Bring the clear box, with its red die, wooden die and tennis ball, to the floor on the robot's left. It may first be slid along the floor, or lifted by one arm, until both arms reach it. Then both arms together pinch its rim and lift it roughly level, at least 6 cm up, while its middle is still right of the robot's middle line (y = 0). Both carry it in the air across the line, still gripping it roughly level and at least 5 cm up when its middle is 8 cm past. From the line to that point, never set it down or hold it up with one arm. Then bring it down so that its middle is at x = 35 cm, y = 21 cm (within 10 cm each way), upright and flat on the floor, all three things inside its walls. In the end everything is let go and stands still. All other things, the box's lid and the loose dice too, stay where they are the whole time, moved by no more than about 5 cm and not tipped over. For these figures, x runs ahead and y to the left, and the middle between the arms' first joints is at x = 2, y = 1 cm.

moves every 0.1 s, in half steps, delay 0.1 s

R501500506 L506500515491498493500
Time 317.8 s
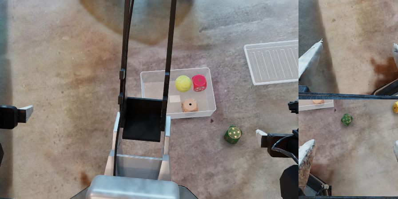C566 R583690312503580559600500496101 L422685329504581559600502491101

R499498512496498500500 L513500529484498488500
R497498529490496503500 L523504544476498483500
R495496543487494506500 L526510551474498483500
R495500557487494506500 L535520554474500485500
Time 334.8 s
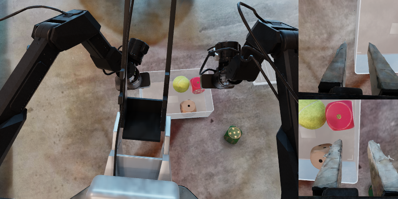C566 R559767382489593534599510506031 L496761377509597521599489506031

R500548502 L508558503
R500536504 L507548505
R502528504 L507540505
R502522504 L505534507
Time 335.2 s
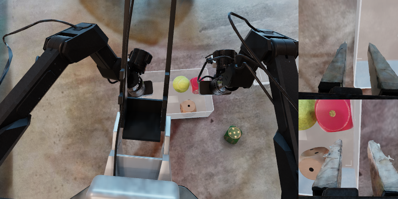C566 R558776381489594534599510506031 L498771376509597521599490506031

R502518502 L503528506
R502518502 L500524504
R502516504 L498520504
R502514504 L501518506
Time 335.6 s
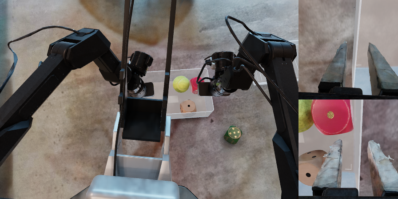C566 R558779381489593534599510506031 L499776377509597521599489507031

R504512502 L500516504
R504508502500498500469 L498510504500502500469
R504506502500498500469 L498504504500502500469
R504502504502500500482 L499502506502500500482
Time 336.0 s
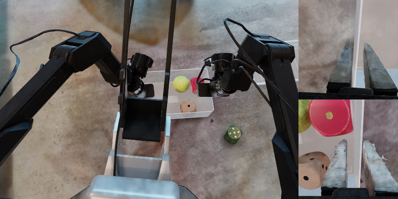C566 R558780381489593534599510506010 L499778377509597521599490506010

L501500506
L501500506
L501500508
L503500510
L503500508
R500496500 L503494506
R500492500 L501490506
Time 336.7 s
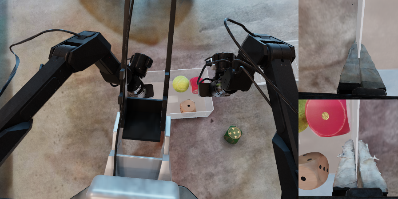C566 R559780382489593534599510506002 L498778377508597521599490506002

R500490502 L501490508
R500500500 L500500500500500500499
R500500500 L500500500
hold
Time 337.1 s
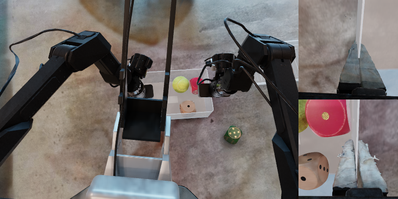C566 R559780381489593534599510506002 L498778376508597521599490505002

hold
R500490502 L500492502
R500482502 L500482502
R500468502 L500468504
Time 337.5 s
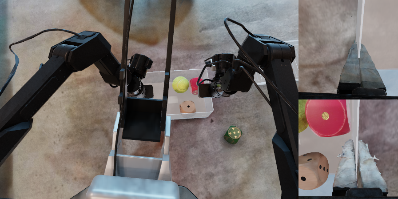C566 R558780381488593534599510506002 L498778376508598521599490506002

R503454508 L503456508
R501444508 L503446510
R501440506 L501442506
R495438505 L496440504
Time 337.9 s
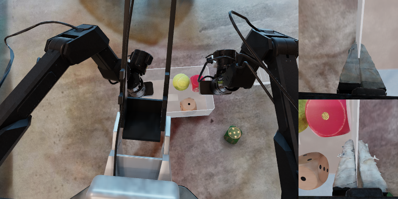C566 R558773381488593534599510506002 L498771376508598521599491505002

R493438505 L493440505
R488442503 L489444505
R484446502 L486446504
R490462503 L492464503
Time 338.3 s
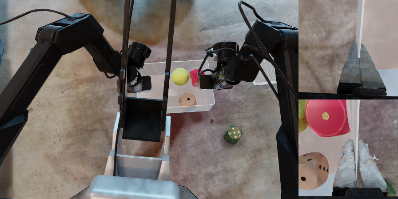C566 R556763381488593534599510506002 L496761376508597521599491505002

R500500500 L500500500
R500500500 L500500500
L498496502
R500492502 L500492504
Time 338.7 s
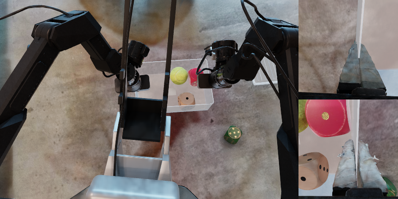C566 R555761380488593534599510507002 L495759375508598521599491506002

R502492504 L503492508
R502494504 L503494508
R502496504 L503494506
R502496502 L503496506
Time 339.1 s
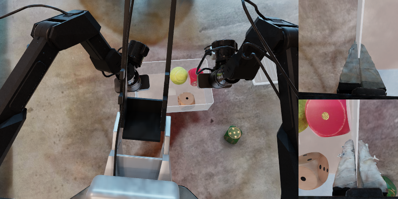C566 R555761380488593534599510507002 L495759375508598521599491506002

L503496506
R486494502 L487492506
R472488501 L472488503
R447490498 L448488502
R433492496 L434490502
R425496497 L426492501
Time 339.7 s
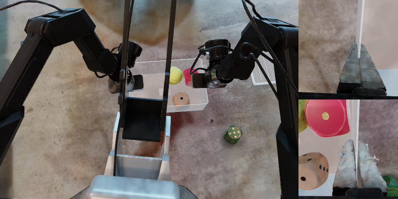C566 R549759380489593534599509507002 L488757375508597521599490506002

R425498495 L425494499
R425500497 L426496501
R425500497 L426496501
R425500495 L425496499
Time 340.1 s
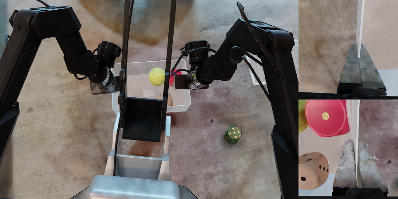C566 R535759379489593534599510507002 L474757373508597521599490506002

R425500495 L425496499
R425500495 L425496499
R427500495 L425494499
R427502495 L425498499
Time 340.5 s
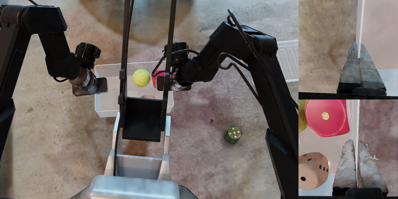C566 R521759377489593534599510507002 L460757372508597521599490506002

R427504497 L425500499
R425512497 L425508499
R425518495 L425514499
R429530496 L429526496
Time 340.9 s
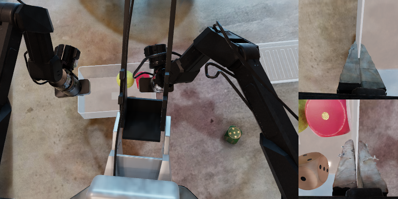C566 R507760377488593535599510507002 L446758372508597521599490506002

R433540494 L431536494
R455532495 L453528495
R463536496 L461534497
R470540500 L468538500
